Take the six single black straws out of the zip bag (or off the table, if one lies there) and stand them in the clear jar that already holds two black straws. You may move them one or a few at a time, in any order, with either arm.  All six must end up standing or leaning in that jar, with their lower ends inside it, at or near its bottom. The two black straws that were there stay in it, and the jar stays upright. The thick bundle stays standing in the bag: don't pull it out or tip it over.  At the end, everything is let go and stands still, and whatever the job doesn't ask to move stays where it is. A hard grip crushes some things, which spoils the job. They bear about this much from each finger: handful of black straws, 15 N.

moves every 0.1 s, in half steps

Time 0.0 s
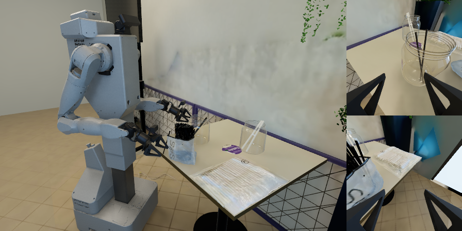C520 R487636484585539465462499407089e342622548 L530637601586539467464500407089e380621652

R506486506499490508460
R517468512499478515460
R524450510495472515460
R527442507494472513462
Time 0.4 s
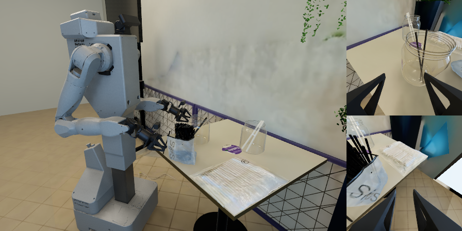C520 R489633487584549477476495403031e343623537 L530637601586539467464500407089e380621652

R525448509497472516478
R525452513499470516493
R527452514497470514500
R528452512495470515500
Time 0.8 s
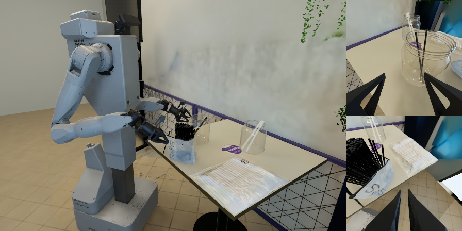C520 R492625490580560493496493400015e347623517 L530637601586539467464500407089e380621652

R524460510496472518500
R518470508499480510500e505420271
R516470508496474518500e521384232
R519466513496466524500e548350201
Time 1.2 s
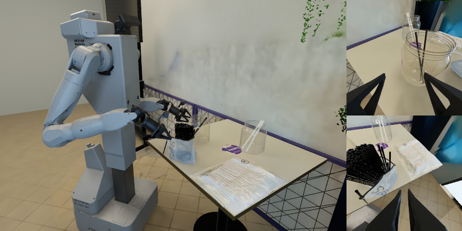C520 R496621492578562501506494400015e349618495 L530637601586539467464500407089e380621652

R522462516496458530500e576318183
R527456514494454536500e602288175
R528456512492448542500e625260177
R525460509490444547500e642236187
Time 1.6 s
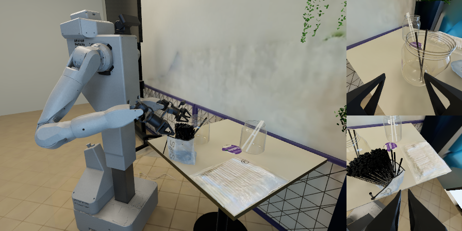C520 R500618499575565512520495402015e355609474 L530637601586539467464500407089e380621652

R523458500489442551500e658214201
R521460488486444552500e663206224
R516464478485446554500e661204249
R511468468485448554500e655204272
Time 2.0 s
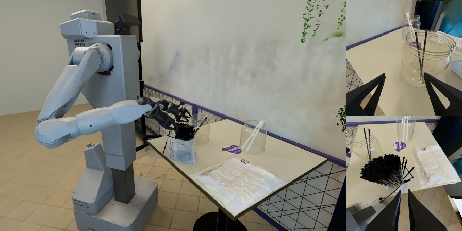C520 R504615506569569523535496407016e366599459 L530637601586539467464500407089e380621652

R505472455486456552500e640212292
R501474448485456554500e636214308
R499476441485458554500e633216324
R501476435484458554500e630218338
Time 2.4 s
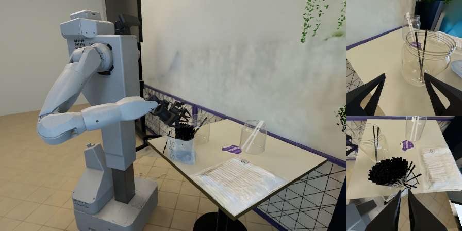C520 R506614511562573529546497411016e376591449 L530637601586539467464500407089e380621652

R500476428484460554500e626224351
R498478421485466550500e610240367
R494478413486472546500e592258380
R493478409485478543500e578274391
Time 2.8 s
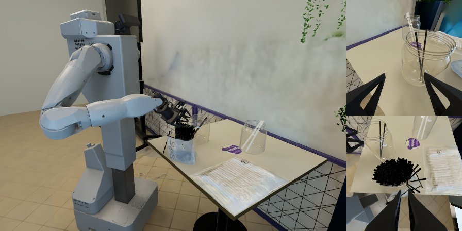C520 R507613513554577534555498416016e383582443 L530637601586539467464500407089e380621652

R492478406486484540500e563292403
R492478406488488534500e550310416
R492478408490492530500e540330427
R493478411491494526500e530348438
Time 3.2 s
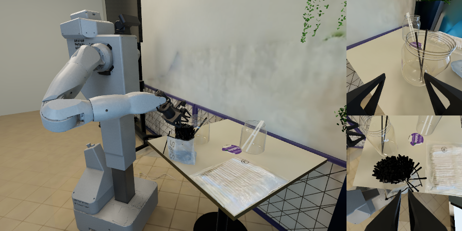C520 R507614512547582534559500419016e388572437 L530637601586539467464500407089e380621652

R495478418492496523500e522368448
R496478425493498519500e514390458
R498478434495500515500e509410467
R501478448497502509500e505430474
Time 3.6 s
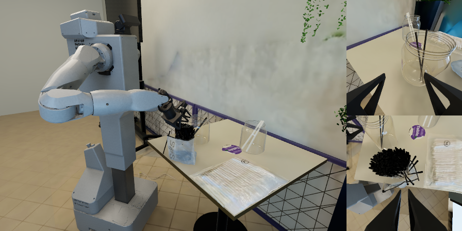C520 R506614506539586533561503421016e390562433 L530637601586539467464500407089e380621652

R504478459496502505500e501450484
R507480475e501470490
R508482490
R504492499
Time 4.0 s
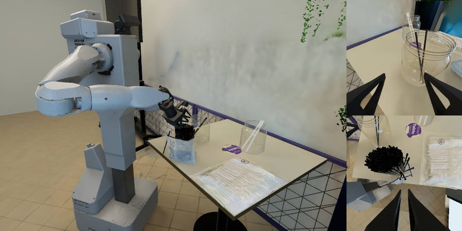C520 R507610501539587531560501420016e391557431 L530637601586539467464500407089e380621652

hold
R501498503
R501496503
R501496503
hold
R485506512511498506500
R469514523519496511500
R459522528524496515500
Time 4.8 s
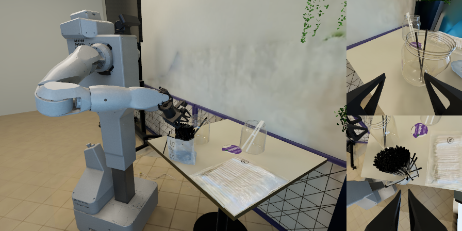C520 R503612505534585540562512422016e390557431 L530637601586539467464500407089e380621652

R452528523524496517500
R454526522524496515500e483484494
R461522520521496514500e489482494
R475508510514498509500
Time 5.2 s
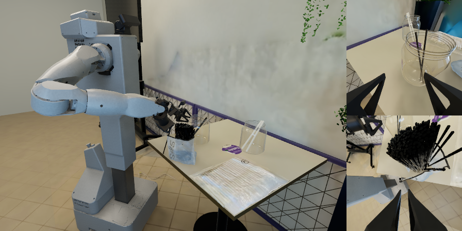C520 R491620511521581554561533428016e386555431 L530637601586539467464500407089e380621652

R497494508510498501500
R492504512511498504500
R490512511509498505500
R490510511507500505500
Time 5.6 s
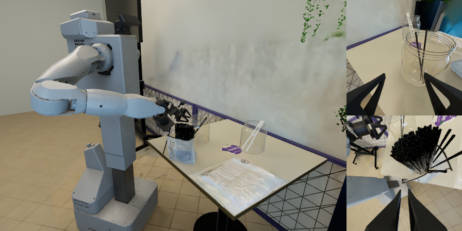C520 R491619512519578559561538431016e386555430 L530637601586539467464500407089e380621652

R493506508e506486496
R499506508e510486495
R508500507
R523490508
